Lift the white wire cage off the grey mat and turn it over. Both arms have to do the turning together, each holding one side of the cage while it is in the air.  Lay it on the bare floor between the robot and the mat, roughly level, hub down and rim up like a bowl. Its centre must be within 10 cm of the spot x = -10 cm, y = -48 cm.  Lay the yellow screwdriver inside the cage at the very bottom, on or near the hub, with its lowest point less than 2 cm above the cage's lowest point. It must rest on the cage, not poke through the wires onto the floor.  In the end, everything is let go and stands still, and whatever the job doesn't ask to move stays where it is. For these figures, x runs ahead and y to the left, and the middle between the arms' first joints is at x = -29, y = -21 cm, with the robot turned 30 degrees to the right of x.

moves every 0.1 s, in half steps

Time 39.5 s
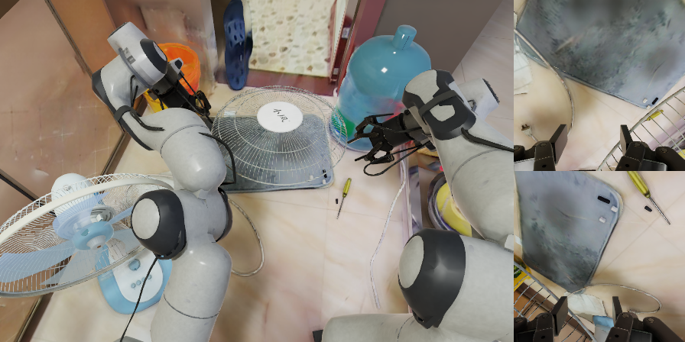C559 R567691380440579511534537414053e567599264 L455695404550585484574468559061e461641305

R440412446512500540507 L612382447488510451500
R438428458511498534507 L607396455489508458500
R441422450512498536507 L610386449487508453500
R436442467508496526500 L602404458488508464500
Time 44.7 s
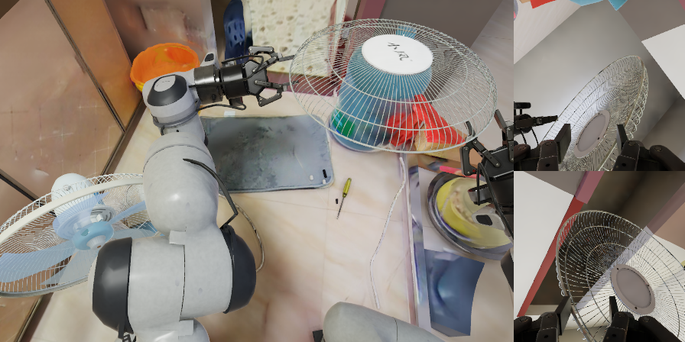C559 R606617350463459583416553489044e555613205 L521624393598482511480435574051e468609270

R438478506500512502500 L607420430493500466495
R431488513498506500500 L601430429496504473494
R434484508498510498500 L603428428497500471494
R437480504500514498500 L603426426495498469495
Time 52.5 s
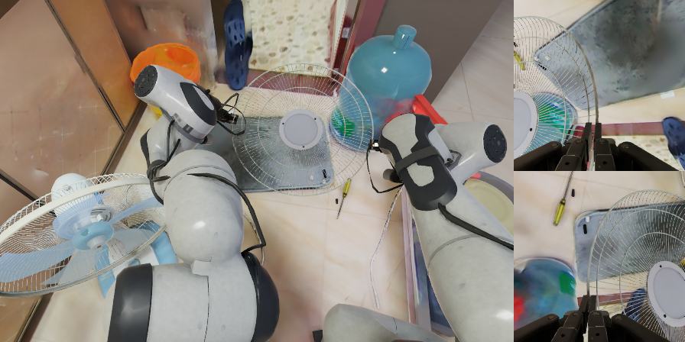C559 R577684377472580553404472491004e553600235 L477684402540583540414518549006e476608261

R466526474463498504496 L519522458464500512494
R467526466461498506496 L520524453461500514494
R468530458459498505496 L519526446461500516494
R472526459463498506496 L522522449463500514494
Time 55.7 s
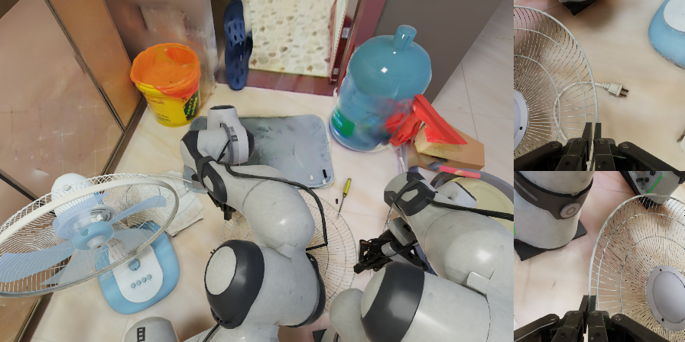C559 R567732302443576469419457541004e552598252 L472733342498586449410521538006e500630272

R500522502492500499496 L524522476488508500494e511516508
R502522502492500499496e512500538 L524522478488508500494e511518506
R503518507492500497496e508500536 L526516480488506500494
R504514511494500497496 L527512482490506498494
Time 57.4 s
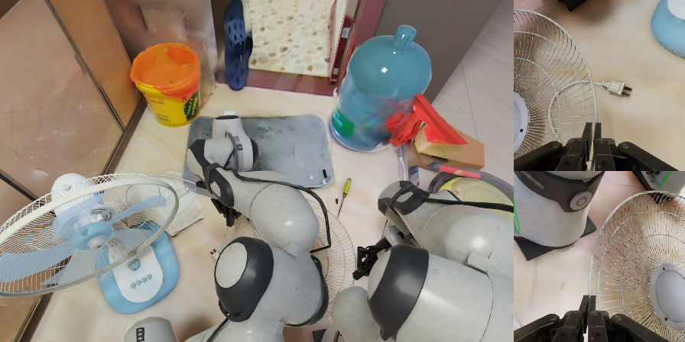C559 R568741300446578468418461542004e556598258 L474742340497585447411522540006e503634273

R508538511506502499497 L514542500503504494495
R509534509507502497497 L512538500503504494495
R509530508509502497497 L512536502505506495495
R511528508511502496497 L513536504507506493495
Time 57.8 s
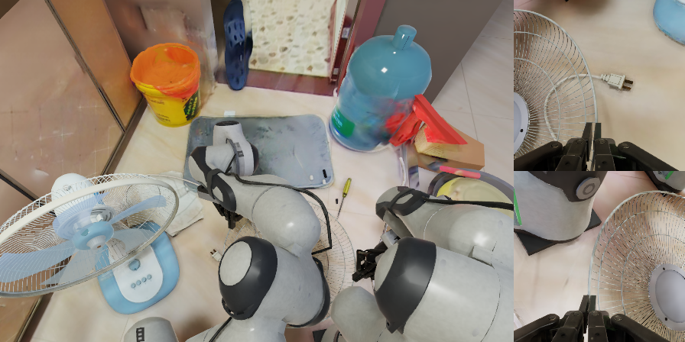C559 R569745299447579470418461542004e558598260 L475747341498586449412523541006e504635273

R512526504511502494497 L513534504507506493495
R512522504509502495497 L510530502505504495495e509508497
R509520506507502497497 L508526501505504497495e508510499
R509518508 L506524501
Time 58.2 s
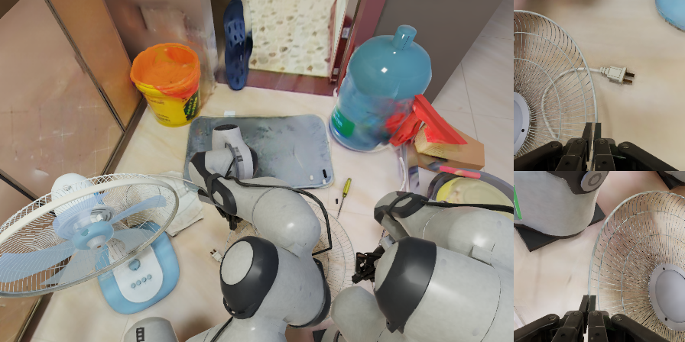C559 R570748299448581473418461541004e558598260 L475750341501587451413524542006e504636273

R509518509 L504524501
R509520509 L504522501
R509520509 L502522500
R508520511 L502522500
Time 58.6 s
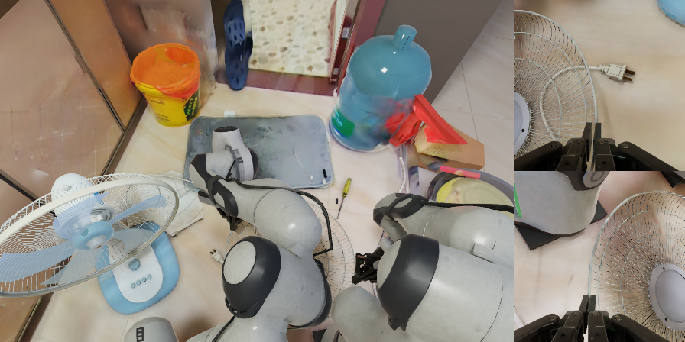C559 R570750298448582474418461541004e559598261 L476752341501587452413525542006e505637274

R508520511 L502522500
R508516511 L502520500
R506512511 L502516500
R508508511 L502514502
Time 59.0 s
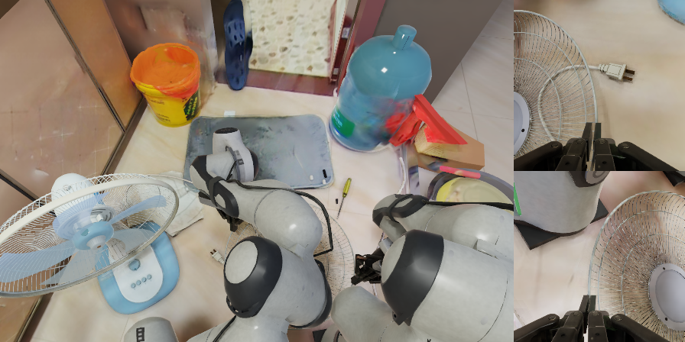C559 R570751298448581474418461542004e561598262 L476753341501587452413524542006e505637274

R508506511 L504512503
R508506511 L504512503
R508506511 L504512503
R508506511 L504512503
R508506511 L504512503
R508502511502500498532 L504508503500504500530
R508500511502500498532 L502506502500504500530
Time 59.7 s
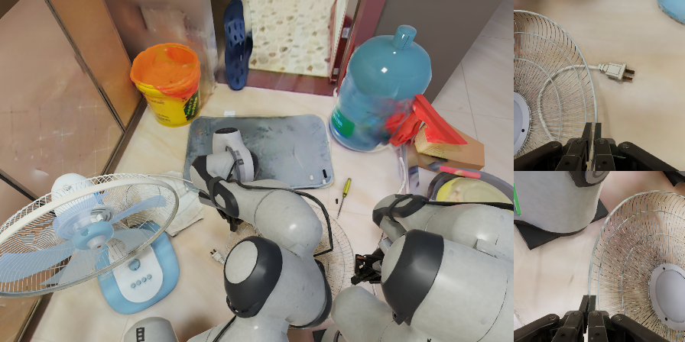C559 R570751298448581474418461542009e561598262 L476753341501587452413524543013e505637274

R508496511502500498532 L502502502500504500529
R509494509502498498520 L499496504502502500516
R513488510502498498506 L495490507
R514480512 L495488507
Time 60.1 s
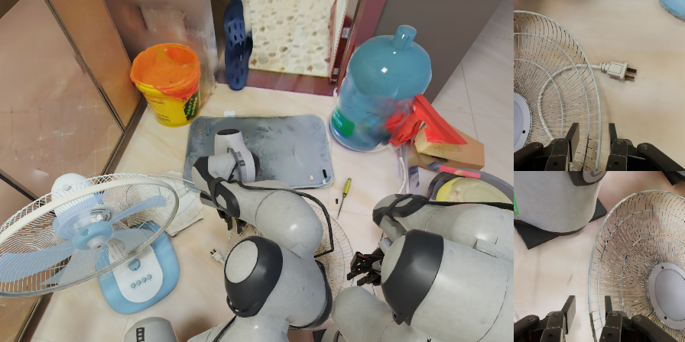C559 R569751299448581474418461542035e561598262 L477754340500587451413525544035e505638274

R518462513 L495484507
R522448514 L494480509
R522450512 L494480509
R527448508 L497480508
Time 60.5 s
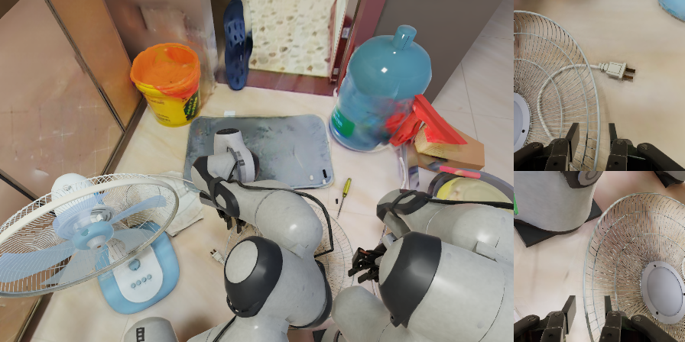C559 R570747301446580475419459542035e559598261 L476754341500588452413524544035e505638274

R528450503501498494500 L499480508
R526452500501498494500 L499478506
R527454498499498494500 L499478506
R527458496499498494500e453502476 L499478506
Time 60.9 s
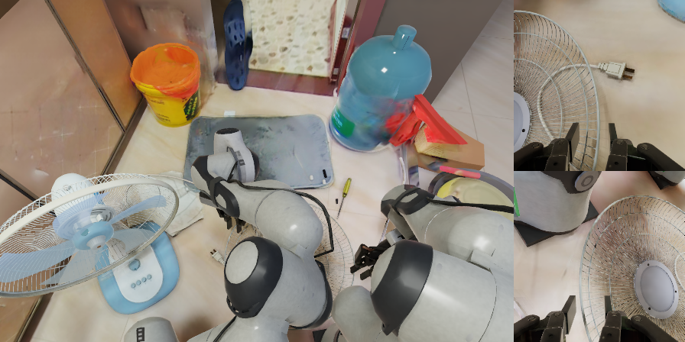C559 R571743302446580476419458542035e556598258 L476753341500588452413524544035e505637273

R527460494499498494500e455502478 L499478506
R527464494499496492500 L499478506
R525464494499496492500 L499478504
R523470494499494492500 L498482500
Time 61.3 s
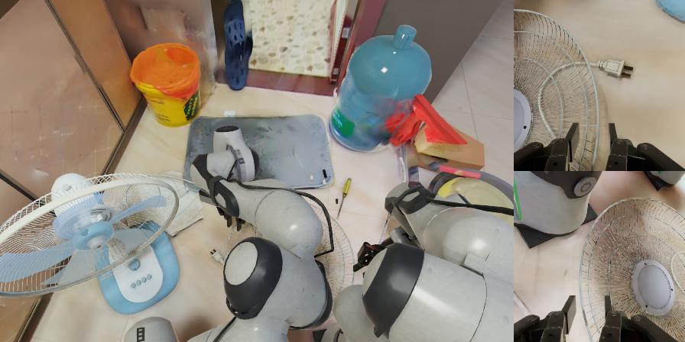C559 R572740303445580476420458543035e554598257 L476752342501588453413524544035e505637273

R521474493499494492500 L497486495
R519478493499494494500 L495492493
R520482491499496494500 L495494491
R520482491499496494500 L495496493
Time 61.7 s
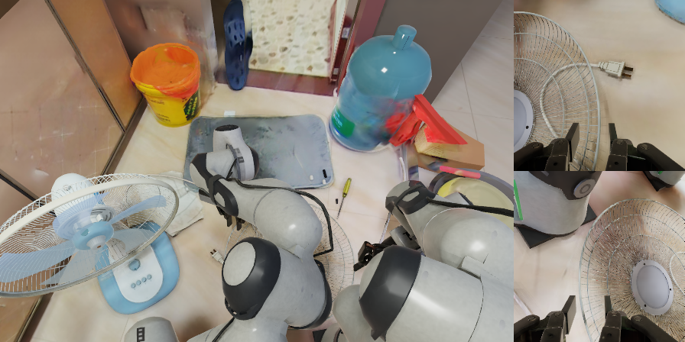C559 R572739303446580476420458543035e552598257 L476751342500588453414524544035e505636273

R520484491499496494500 L497496495
R518484491499494494500
R516488490499494494500
R509494493499496496500
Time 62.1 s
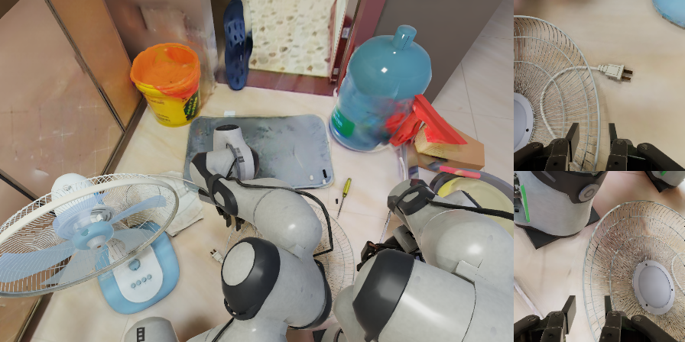C559 R574737302448582475418460542035e550598255 L476750342500588452414524545035e505636273

R505500495
R501504496
R498506498
R498506498
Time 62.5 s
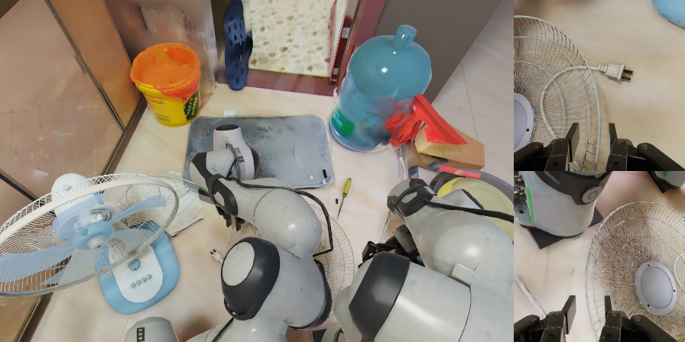C559 R575736302449582475417461541035e549598255 L476750342500588452414524545035e504636273

R498506498
R498506498
R498504500
R498504500
R500504502
R500504502
R500504502
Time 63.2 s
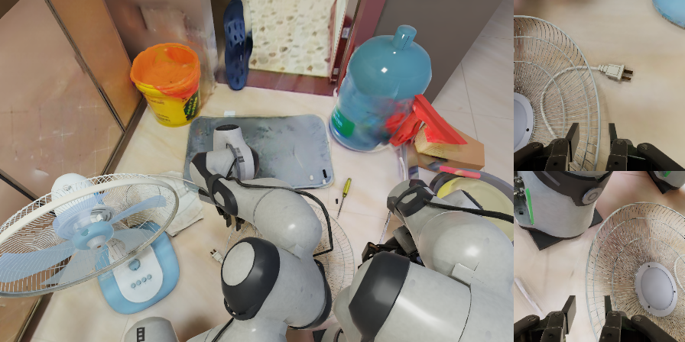C559 R574737301449582475418461541035e549598255 L476750342500588452414524544035e504636273

R500504502
R500504502
R500502502
R501502504
R501502504
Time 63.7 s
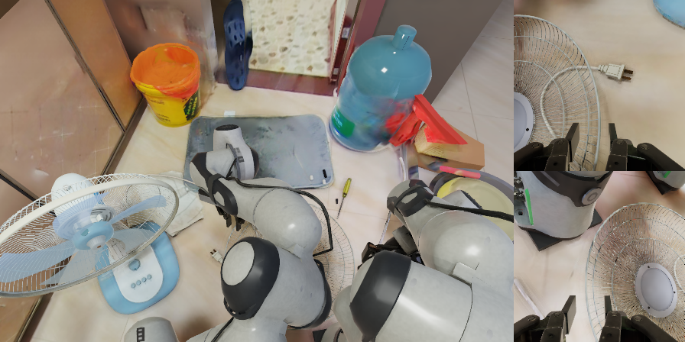C559 R574737301448582474418461541035e550598255 L476750342500588452414524544035e504636273

R501502504
R505480517499486508511 L500494502
R509460530497472516511 L500488502
R507440544498460522511 L497480504
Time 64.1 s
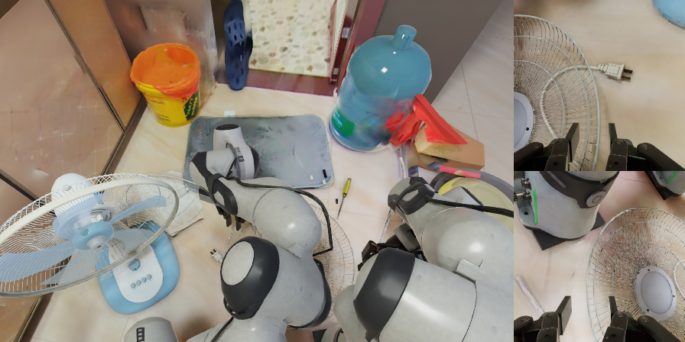C559 R575735302448580471416459536045e552598256 L476750342500588452414524544035e504636273

R505430556499454528500 L497474504
R501430559503450529500 L495468505
R497432558505448529500 L493466505
R493436558508448528500 L491464505
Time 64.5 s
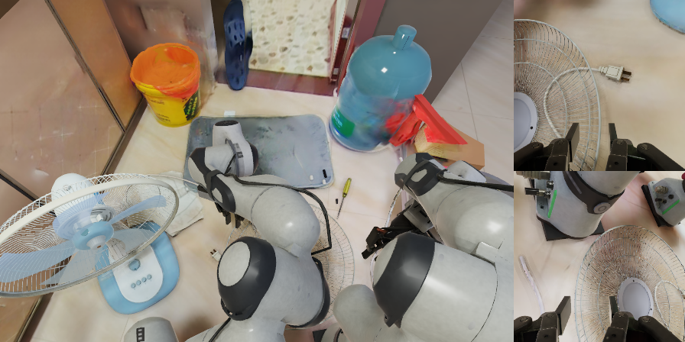C559 R577726310446575461416448516046e558598261 L475746343500588452414524544035e503634273

R489436555510448526500 L491464505
R489438557514450525500 L491462505
R487438557517450523500 L491460505
R487440557519450521500 L489458504
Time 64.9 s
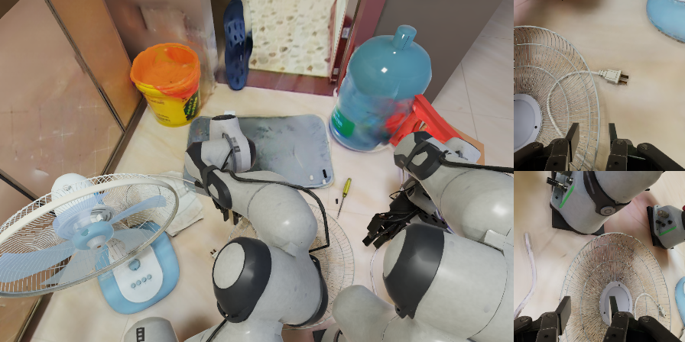C559 R576718318448572455421439492046e562598265 L474741344500588452414524544035e502632273

R486440559521448520500 L489456504
R486444561523448518500 L487454504e499494494
R484446560525448518500 L487454504e501494492
R484450562526448516500 L485452504
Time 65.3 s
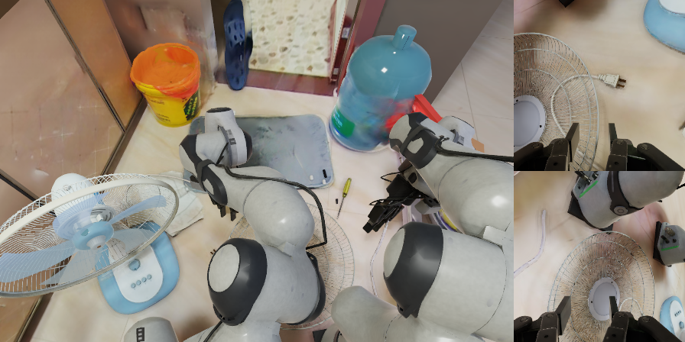C559 R575712327453575453431436466046e563599267 L472735345501588452413525543035e500631273

R484452562526448516500 L485452504
R484456564526448514500 L486450502
R484458564526448514500 L486448502
R483462566526448514500 L484446501
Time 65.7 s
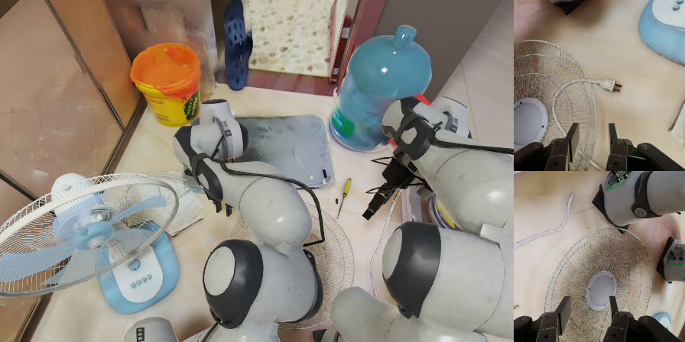C559 R575707336459579454446439442046e563599268 L469728346500588452413524543035e499629273

R483466566526448514500 L484446501
R485472568528448513500 L484444501
R486476571529448511500 L484444501
R488482575529450509500 L481444503e499494496
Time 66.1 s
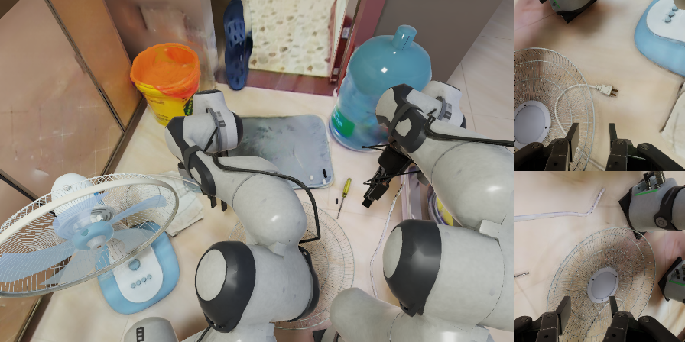C559 R574704345465583457465446423046e564599270 L466720347500588452412524542035e497627272

R488486577529450509500 L481444503e498496498
R488492577527450508500 L479446503
R488496577527448508500 L477446504500506498500
R490502575527448508500 L477448504500508498500
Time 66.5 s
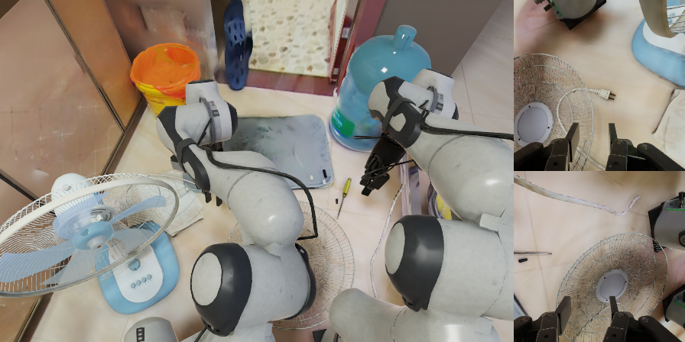C559 R574704355471588462487457411046e565600273 L463712347500588452412523541035e495625272

R490506575525450508500 L477446504500508498500
R492510574523450508500 L477446506501508496500
R492512572521450507500 L477446506501508496500
R492516572521450507500 L477448506501508496500
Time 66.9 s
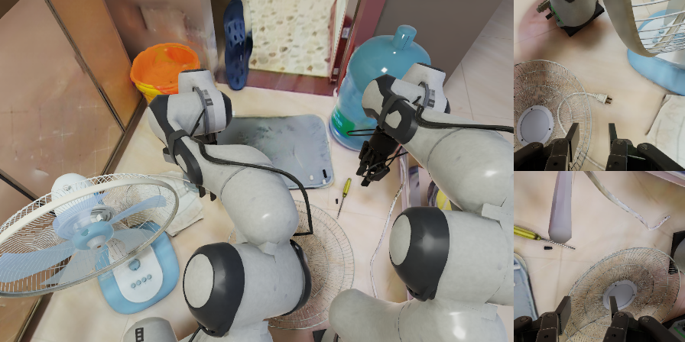C559 R575707365476591466509468406046e568601277 L459704348500587451411522541035e493623272

R493520570519450507500 L477450504501508496500
R493526568519450507500 L477452504501508496500
R493528566517450507500 L479452505501508496500
R494534564515452507500 L479454505501508496500
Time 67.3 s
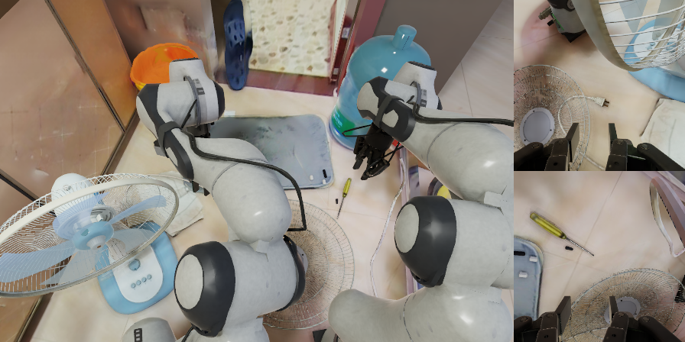C559 R577713373481593470532477408046e572604282 L455697349500587451411522540035e490622273

R494536562513452506500 L481456505501510496500
R497542558511452506500 L481458505501510496500e499504508
R497544556511452506500 L483460503501510496500e501506508
R497548554509452508500 L483464503501508496500
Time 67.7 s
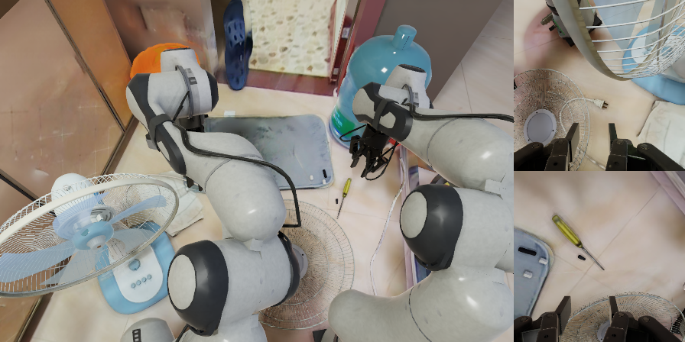C559 R579721379485594471552482416046e576607288 L453691349501587451412523540035e488621274

R496552552509452508500 L483468503500508498500
R496556550507452505500e515534555 L483472505500510498500
R496558548505452505500e513536555 L485474504500510498500
R499562542503454505500 L487478504500510498500
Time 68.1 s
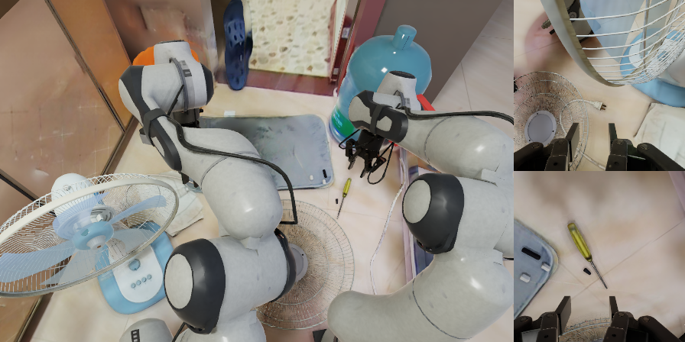C559 R581731384489595470570486430046e581612295 L450687349501587451411523540035e487621275

R501564541502454502500 L489478502501510496500
R502562537502456502500 L493482503501510496500
R502556535502460502500 L496486501501510496500
R499546530502466502500 L496490501501508496500
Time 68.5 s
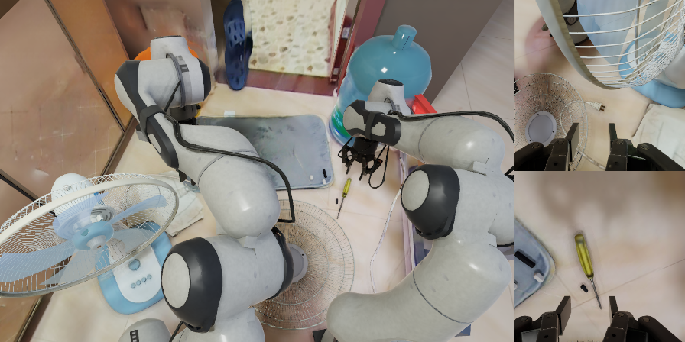C559 R582742387493595468582487445046e584618302 L449685350500587451412523541035e486620275

R498534526500472502500 L498492502501508496500
R496524524500476502500 L498494502501508496500
R496516522500480500500 L500496500501510496500
R495510521502482500500 L500498500501510496500
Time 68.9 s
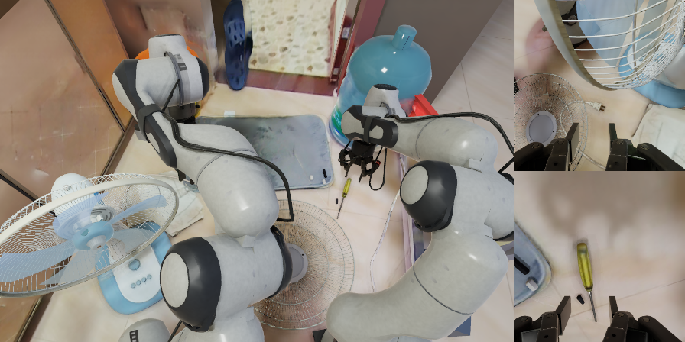C559 R584748388495594467587488453046e586622306 L449684350501587451411523540035e486620276

R495506519502484498500 L500498500500510498500
R493504517502486498500 L500498500500510498500
R493504517502486498500 L500498500500508498500
R493504517502486500500
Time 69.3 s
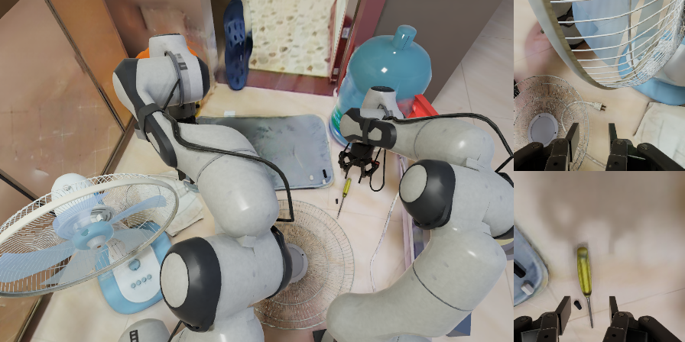C559 R584751389497594466590488457046e586624308 L449684350501587452413525543035e486620276

R493500517502488500500
R493496517502492500500
R491490517502494498500
R491488517502494498500
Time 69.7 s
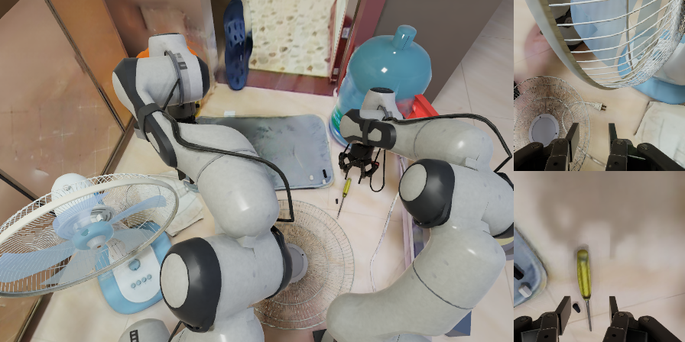C559 R584753389497594466590488459046e587625308 L449683350501588452414525544035e486620276

R489486516502494498500
R490486515502494498500
R492488513 L498504500
R495490505 L498504500
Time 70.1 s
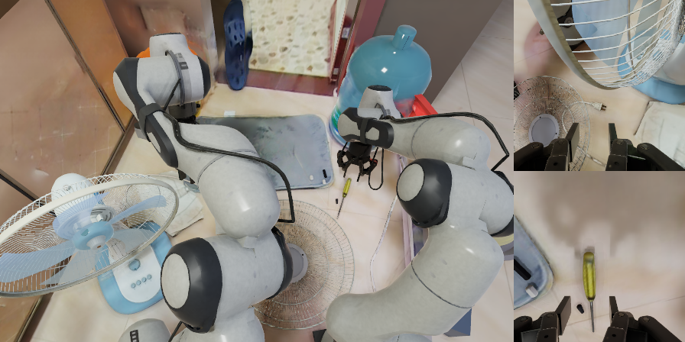C559 R583751391498594467591489461046e586625309 L449683350500588452414525544035e486620275

R500494500 L498504500
R503496494
R505496493
R503496492
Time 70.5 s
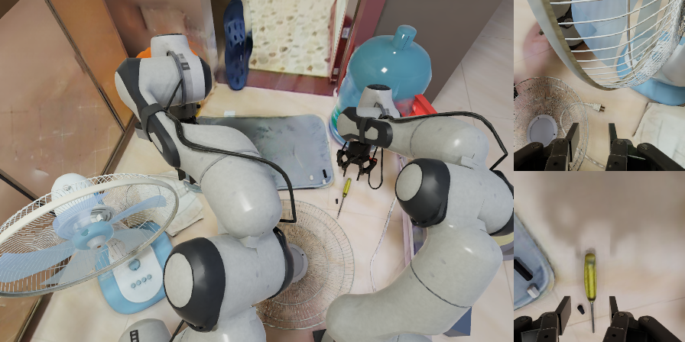C559 R583751392498595467591488461046e585625309 L449684350499587451413524544035e487621276

R501496494
R499496494
R499496496
R499496496
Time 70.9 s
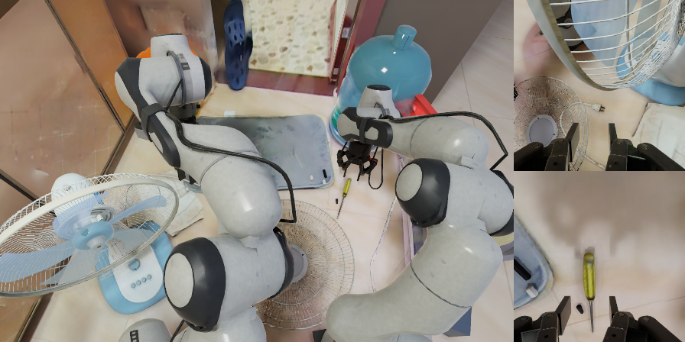C559 R583751391498594467591488461046e585625309 L448684350499587451414524544035e487621276

R498496498
R498496498
R498496498
R498496498
R498496498
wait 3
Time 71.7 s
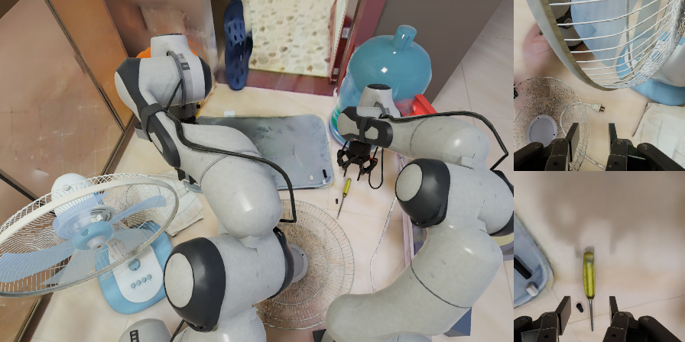C559 R583751391499594467591488461046e585625309 L448684350499587451414524544035e487621276

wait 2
R499508496500500500494
R499514496500500500494
R499518496500500500494
R500522500
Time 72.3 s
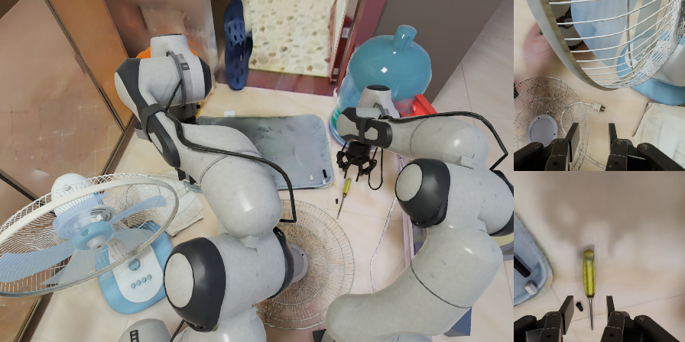C559 R583751390498594466592488462040e585625309 L449684350500587451414524544035e487621276

R500526502
R501530504
R501534508
R500538510
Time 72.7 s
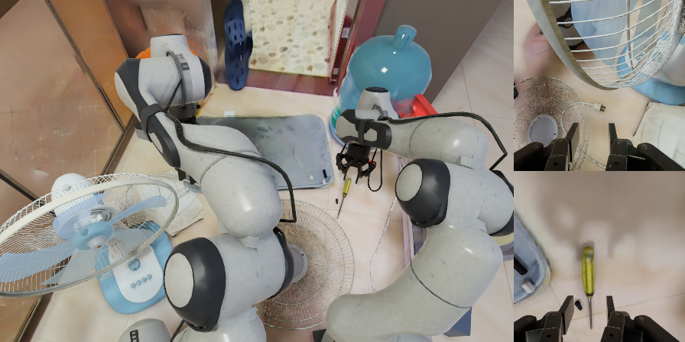C559 R582753389499594465592487462040e585625309 L449684350500587451414524544035e487621276

R502542512
R502540514
R502542514
R502544514
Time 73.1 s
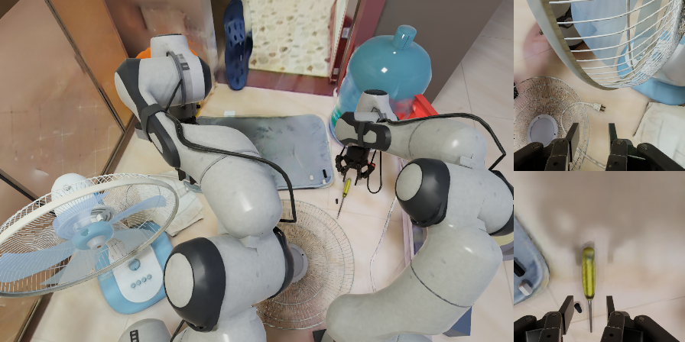C559 R582755388499594465592488463040e585625309 L449684350500587451414524544035e487621276

R501544516
R501546516
R499546516
R499546516
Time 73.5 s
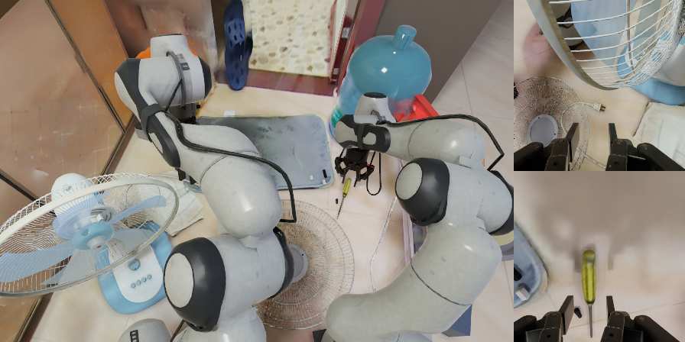C559 R582757388498594465592488463040e586627310 L449684350500587451414524544035e487621276

R500546514
R500546514
R500546512
R502544514
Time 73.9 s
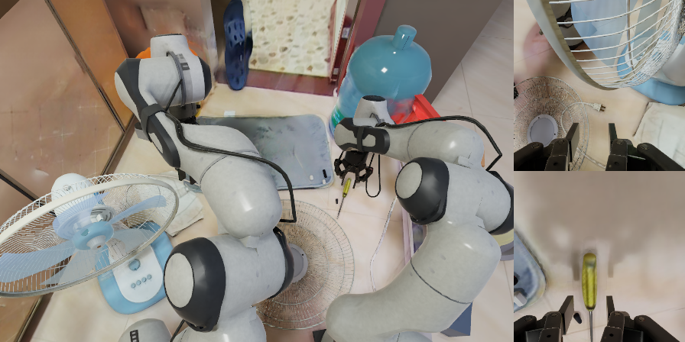C559 R582760388498594465592488463040e587628311 L449684350500587451414524544035e487621276

R502544514
R502544514
R500544514
R500542514
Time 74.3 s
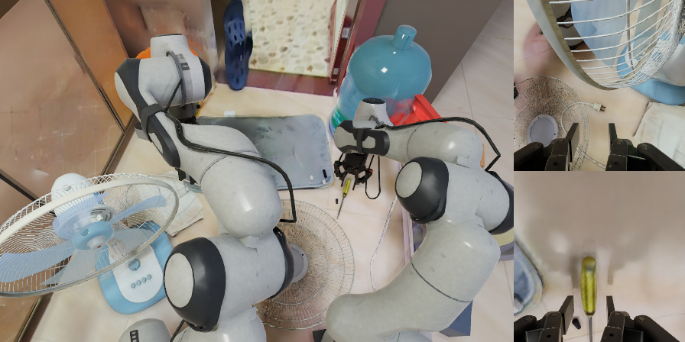C559 R582763387498594465592489463040e587629312 L449684350500587451414524544035e487621276

R500540514
R500540514
R500538514
R500538514
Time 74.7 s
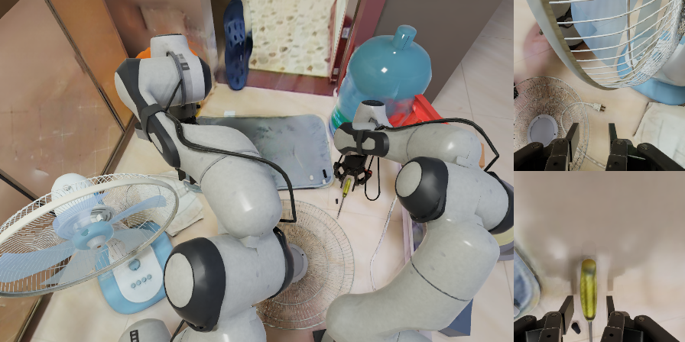C559 R582765387498594465592489463040e588630312 L449684350500587451414524544035e487621276

R500538514
R500538514
R499538516
R499538516
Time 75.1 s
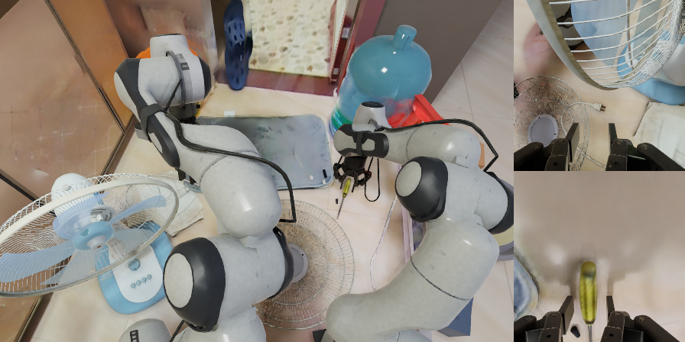C559 R582766387498594465592489463040e588630313 L449684350500587452414524544035e487621276

R499538516
R499538516
R499540516
R499540518
